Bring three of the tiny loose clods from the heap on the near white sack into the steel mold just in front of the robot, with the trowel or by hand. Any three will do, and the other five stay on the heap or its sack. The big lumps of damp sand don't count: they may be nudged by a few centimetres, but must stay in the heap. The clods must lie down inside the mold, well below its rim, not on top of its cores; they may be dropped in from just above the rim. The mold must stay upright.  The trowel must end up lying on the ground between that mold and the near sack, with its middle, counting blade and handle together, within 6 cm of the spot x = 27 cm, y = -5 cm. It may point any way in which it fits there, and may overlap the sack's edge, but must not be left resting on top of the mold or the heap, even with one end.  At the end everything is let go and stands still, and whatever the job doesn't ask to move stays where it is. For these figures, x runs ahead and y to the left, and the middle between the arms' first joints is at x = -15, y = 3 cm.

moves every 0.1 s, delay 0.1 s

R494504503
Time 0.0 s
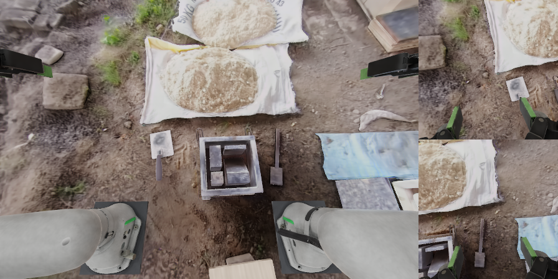C568 R599581326501587549600498502087e586540176 L396581328501587550600499500087e414539177

R489507506
R476516514499500499500
R468521518
R456528524498501498500
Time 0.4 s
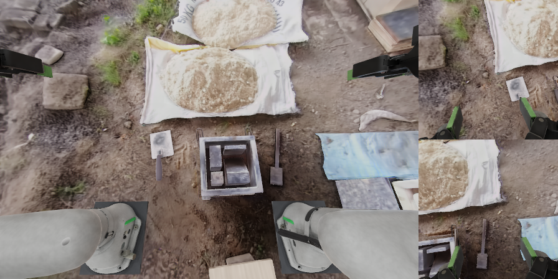C568 R590586331502588547600497503087e586535181 L396581328501587550600499500087e414539177

R452530527498501498500
R449532529498501498500
R450531529498501498500
R451531527497501497460
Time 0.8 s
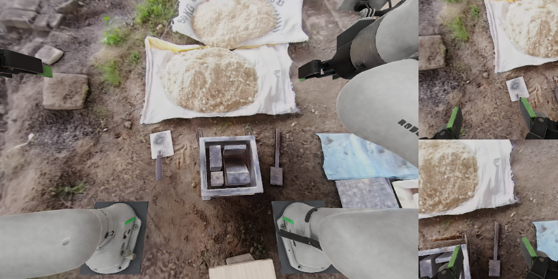C568 R566602343505590544600493502086e583522200 L396581328501587550600499500087e414539177

R450531528497501497460
R452531530498502497460
R451531530498502497460
R451531529498501497467
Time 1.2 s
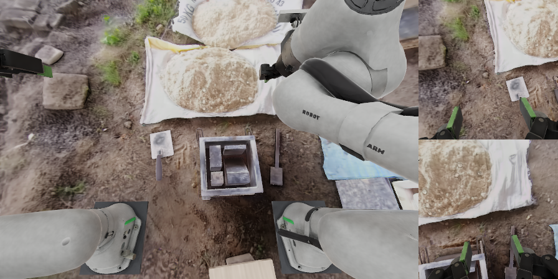C568 R545616354510591540599489501050e576515225 L396581328501587550600499500087e414539177

R451530529498501497476
R451531530498501497486
R450532529497501497500
R451532530497502497500
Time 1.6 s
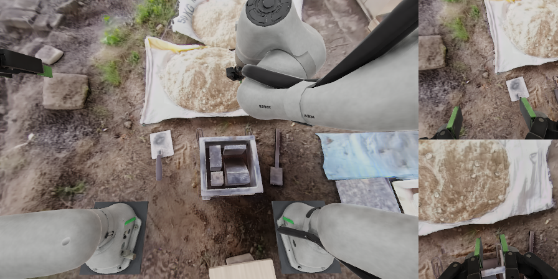C568 R527628363513592536599486501031e574516251 L396581328501587550600499500087e414539177

R451531531498502497500
R450531530499501497500
R451532529498501497500
R456536530498501497500
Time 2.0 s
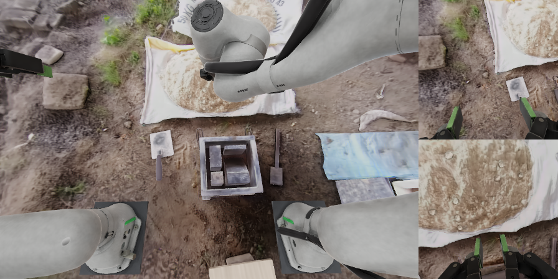C568 R506642375516593533598483501031e574528282 L396581328501587550600499500087e414539177

R460541532498501497500
R469548532
R476552531
R489545525
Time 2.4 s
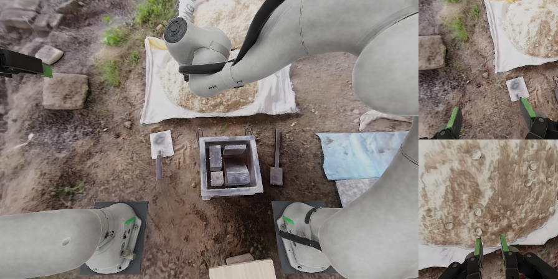C568 R492662387519593530598480500031e565546300 L396581328501587550600499500087e414539177

R496536520
R501521512
R501514508
R499506503
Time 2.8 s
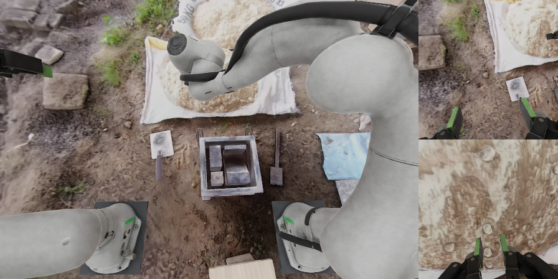C568 R492674392519593531598480500031e561556306 L396581328501587550600499500087e414539177

R499501502
hold
hold
hold
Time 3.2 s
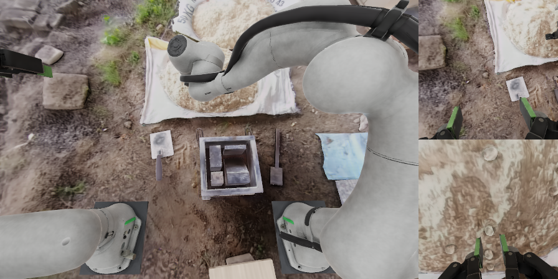C568 R492674392519593531598480500031e561558306 L396581328501587550600499500087e414539177

R501506503
R501513506
R501517508
R501517508
R501511506
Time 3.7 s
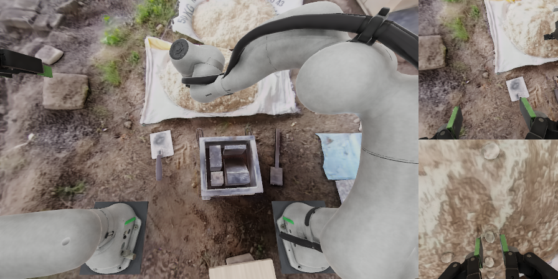C568 R493681395519593531598480500031e560561308 L396581328501587550600499500087e414539177

R500508504
R500505502
R500503502
R499502501501500500469
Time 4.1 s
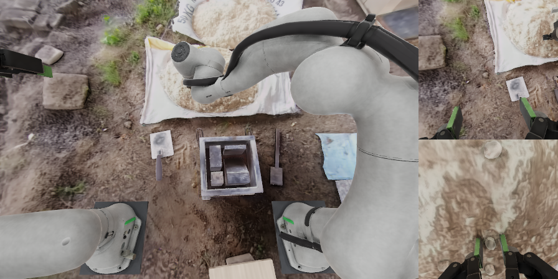C568 R493682396519593531598480500031e559563308 L396581328501587550600499500087e414539177

R499501501501500500469
R499502500500500501473
R499503500500500501483
R500502500500500501486
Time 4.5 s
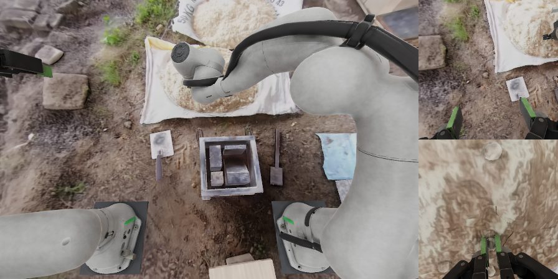C568 R493682396519593531598480500013e559563308 L396581328501587550600499500087e414539177

R500502500500500500486
R500502500500500500487
R500502500
R500502500
hold
R501497496
R502492493
R506480481499500501490
R509469474
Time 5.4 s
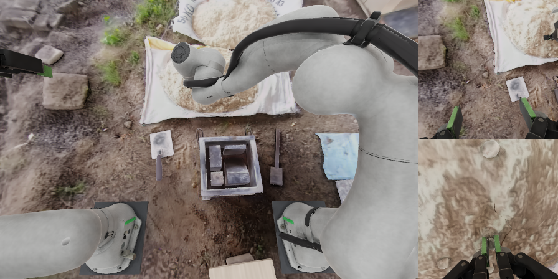C568 R494677392519593531598480500012e562555304 L396581328501587550600499500087e414539177

R517464459497500502490
R521466448495500503490
R527476440493499504490
R530483440493499505490
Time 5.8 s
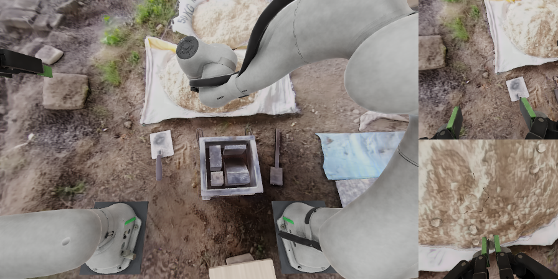C568 R501666374515595526599484501012e569540295 L396581328501587550600499500087e414539177

R530493439493500505490
R530496440494499505490
R529496439494499505490
R530495439493500505490
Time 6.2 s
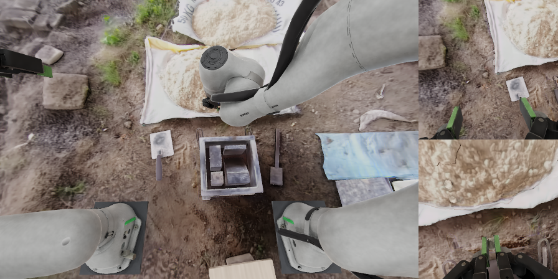C568 R513664349508598517600492503012e576525279 L396581328501587550600499500087e414539177

R531495439493500504490
R529496440494499504490
R529502440495499504490
R530508441495500504490
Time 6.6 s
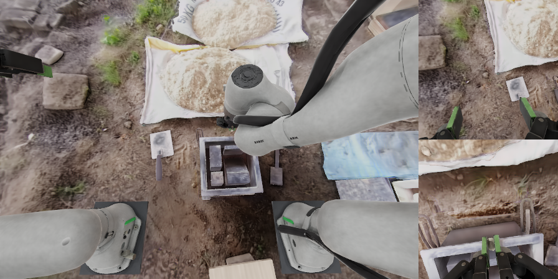C568 R527664321502600507600498504012e575516257 L396581328501587550600499500087e414539177

R523513453497500503490
R517516463e493499481
R511515477
R506511488
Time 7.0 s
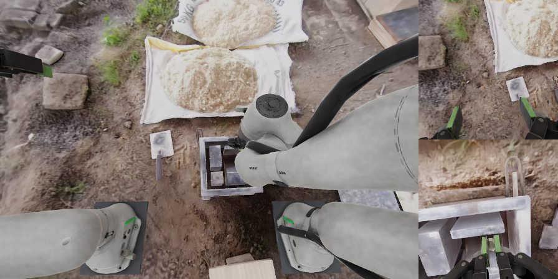C568 R534670307499600505600500504012e571514246 L396581328501587550600499500087e414539177

R501505496
R501502499
hold
hold
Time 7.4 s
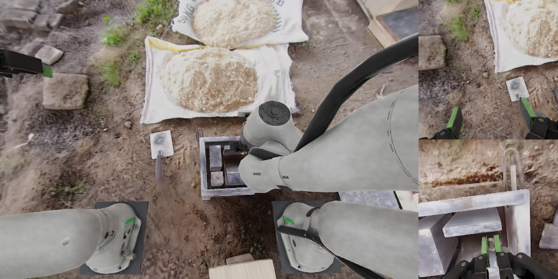C568 R534671307499600505600501504012e571514248 L396581328501587550600499500087e414539177

hold
R500500500500500499519
R500499500500500499519
R501498500500500500518
R501498500500500500509
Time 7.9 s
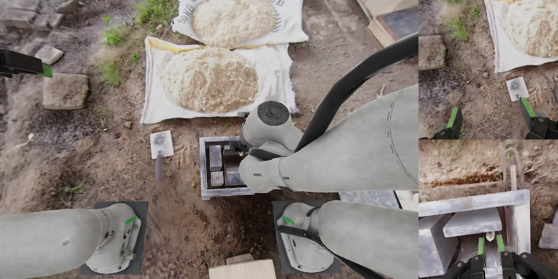C568 R534670307499600505600500504030e571514247 L396581328501587550600499500087e414539177

R498494503
R495489508
R487483522501499500500
R481481531501498500500
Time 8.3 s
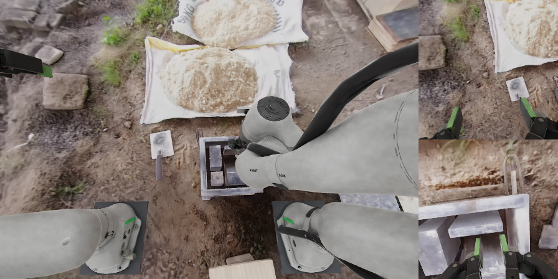C568 R531666311499600506600500505031e571514248 L396581328501587550600499500087e414539177

R474488545502497500500
R471495550502496500500
R479500536
R478502541502498500500e520515553
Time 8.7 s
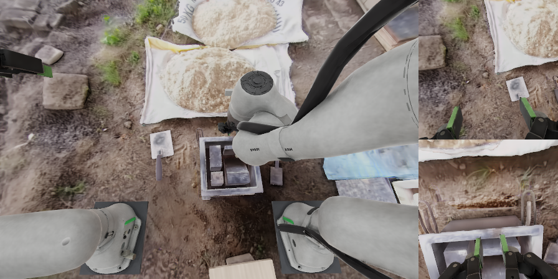C568 R522663328498600508600501509031e576517261 L396581328501587550600499500087e414539177

R471502548504496499500
R464505558504496500500
R468508560503496500500
R467505558505496500500
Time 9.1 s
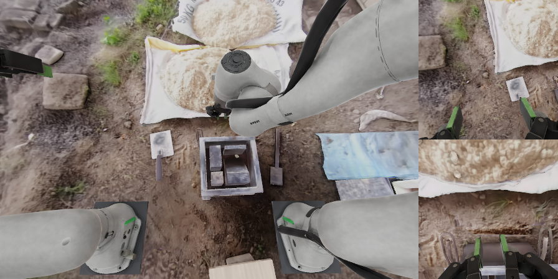C568 R509664351496599514599501515031e579527282 L396581328501587550600499500087e414539177

R465505556504496499500
R469516555504497500500
R472527555503497500500
R480534539502498500500
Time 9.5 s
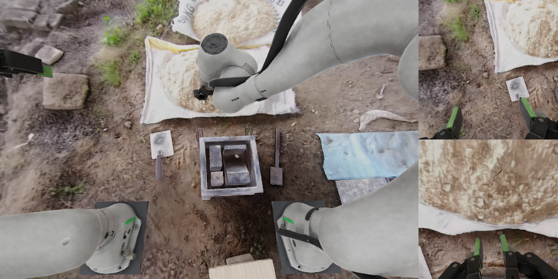C568 R495672375495598519598501521031e574542298 L396581328501587550600499500087e414539177

R487532526e481531519
R495521512e486516508
R496515506
R499507502
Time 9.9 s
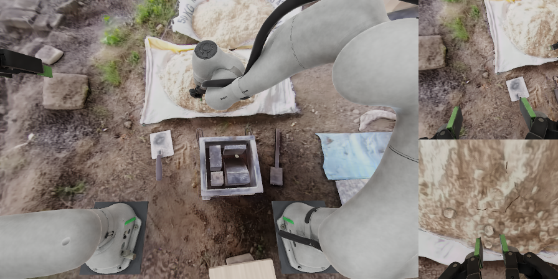C568 R492680380496598519598500521031e569550305 L396581328501587550600499500087e414539177

R501503502
hold
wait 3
R499505501
R499511503
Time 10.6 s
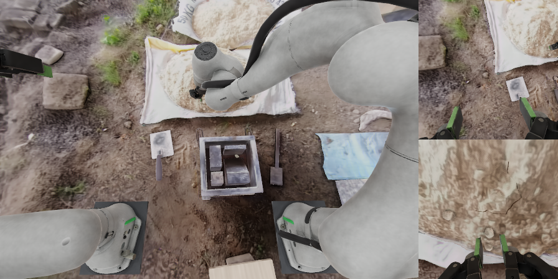C568 R493682380496598519598500521031e569553306 L396581328501587550600499500087e414539177

R498516504
R497516505
R498511504
R499508503
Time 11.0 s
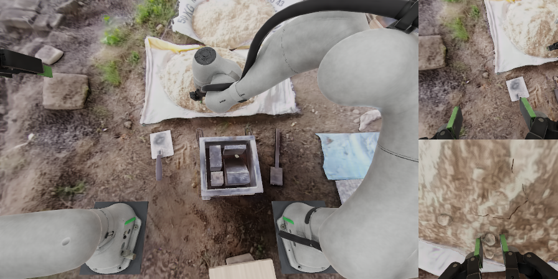C568 R492687381496598519598500521031e568556307 L396581328501587550600499500087e414539177

R500505502
R499503502
R499502501501499500469
R499502501501499500469
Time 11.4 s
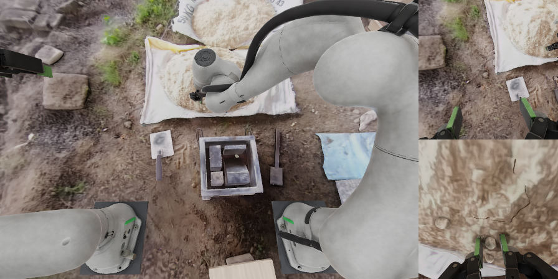C568 R492688382496598520598500522022e567557308 L396581328501587550600499500087e414539177

R500502500500500500473
R500502500499500500483
R500502499499500500485
R500502500500500500486
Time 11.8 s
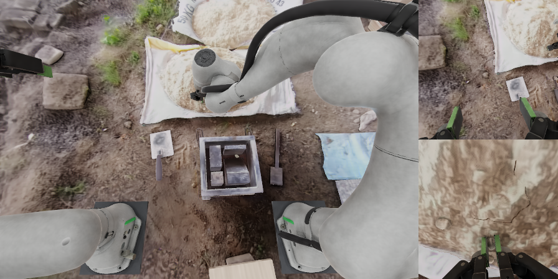C568 R492688382496598520598500522014e567556308 L396581328501587550600499500087e414539177

R500502500500500500486
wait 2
R500496497
R501491494
R505476485
R509464480499501500490
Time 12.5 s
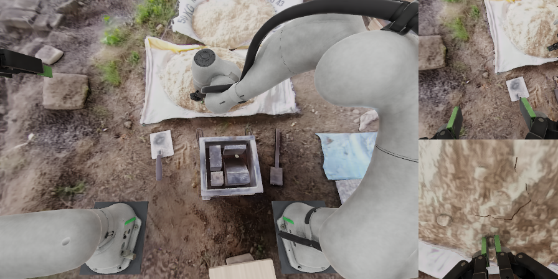C568 R492685379496598520598500522013e569552305 L396581328501587550600499500087e414539177

R516457465497503500490
R520458454496504499490
R524468443496504499490
R525476441496505499490
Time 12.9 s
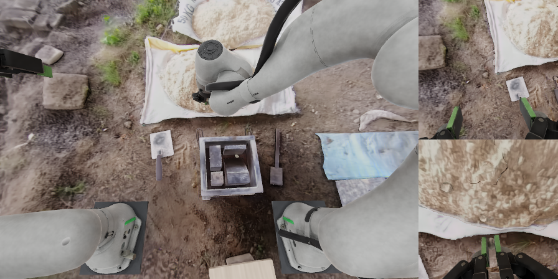C568 R499668362498599516599500517013e574536293 L396581328501587550600499500087e414539177

R525488438496505500490
R525491439496505500490
R526492438496504500490e499470449
R526492438496504500490e494472442
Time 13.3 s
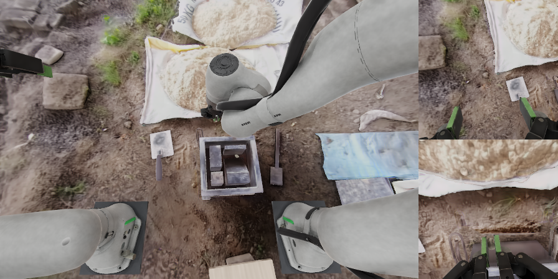C568 R509665336499600509600500510013e576523275 L396581328501587550600499500087e414539177

R525497438497504500490
R526505438497504499490
R520512453498502500490
R515514466
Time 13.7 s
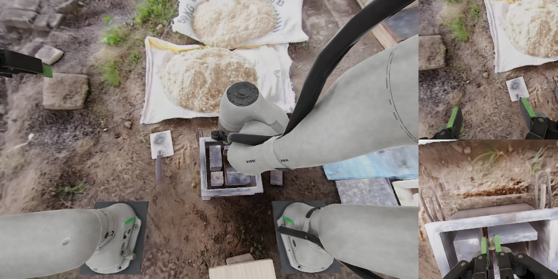C568 R519667310500600505600500505013e573516257 L396581328501587550600499500087e414539177

R508513481
R506511488
R502505496
R502502499
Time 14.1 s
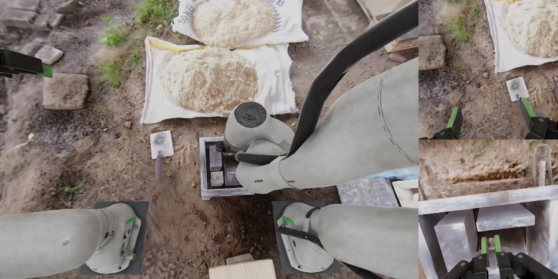C568 R521671305499600505600500505013e573515255 L396581328501587550600499500087e414539177

hold
hold
hold
hold
hold
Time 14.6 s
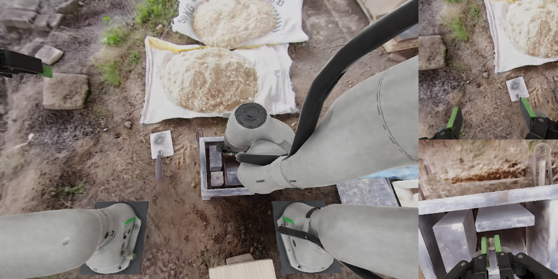C568 R521671306500600505600500505013e573515256 L396581328501587550600499500087e414539177

hold
hold
R500499500500501500518
R500499500500501500518
R500499500500500500518
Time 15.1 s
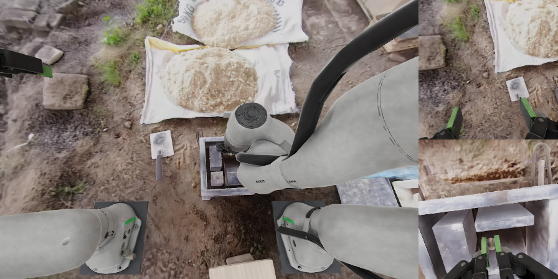C568 R521670306500600505600500504022e573515255 L396581328501587550600499500087e414539177

R500499500500500500509
R498494505
R495488510
R488483523502499498500
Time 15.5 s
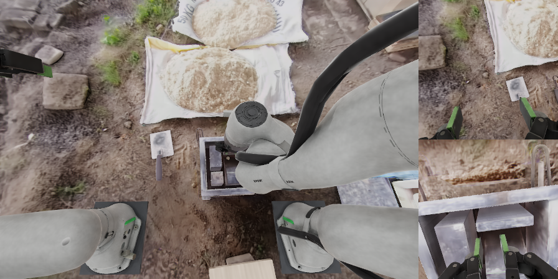C568 R520668308499600506600500504031e572515255 L396581328501587550600499500087e414539177

R482482532504498498500
R478488543507498497500
R476496547507498497500
R473502550509497496500
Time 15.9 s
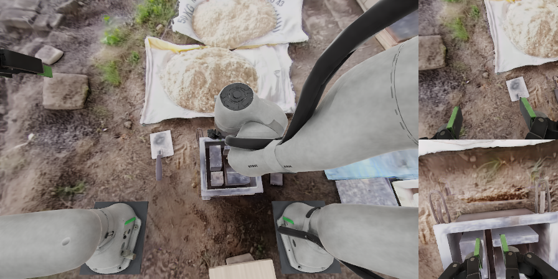C568 R512662323503599515600496508031e573517261 L396581328501587550600499500087e414539177

R472504551509497496500
R473505548510497496500
R473505548510497496500
R474511550510497496500
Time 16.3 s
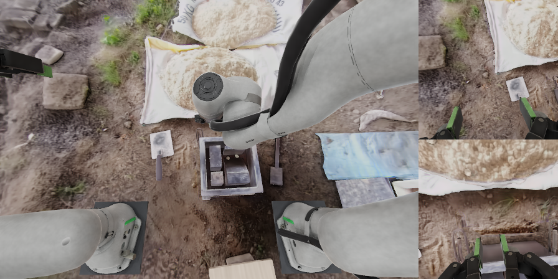C568 R501664344507596528599489512031e571526280 L396581328501587550600499500087e414539177

R475515549510497496500
R481526545509498497500
R485532542508498497500
R492536533505498498500e479532523
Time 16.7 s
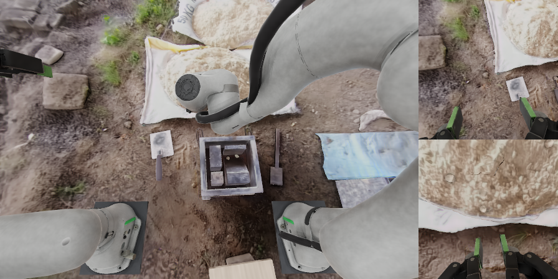C568 R493673362511591540597482515031e564538292 L396581328501587550600499500087e414539177

R495534525503499499500e482528518
R498523514
R500515509
R500506504
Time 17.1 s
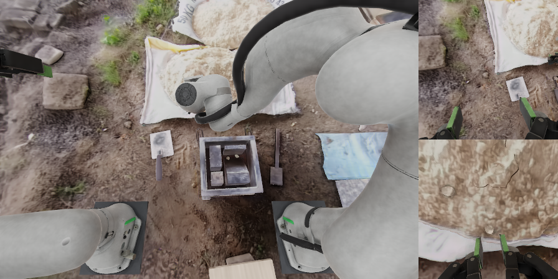C568 R492684369512590543597480515031e559547298 L396581328501587550600499500087e414539177

R500502502
hold
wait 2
R500506504
R500511506
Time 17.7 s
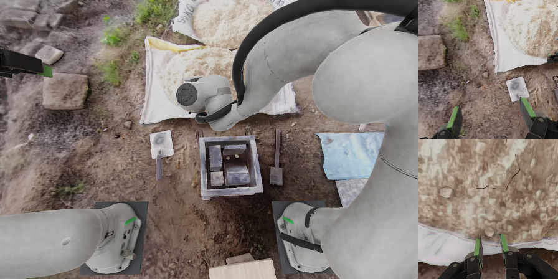C568 R492685370511590543597481515031e559549300 L396581328501587550600499500087e414539177

R500515508
R500514508
R500510506
R500508504
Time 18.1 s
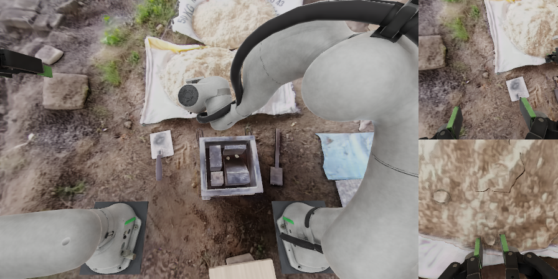C568 R492691372511590543597481515031e558552302 L396581328501587550600499500087e414539177

R500504502
R500502502
R499501501501500500469
R499502501501500500469
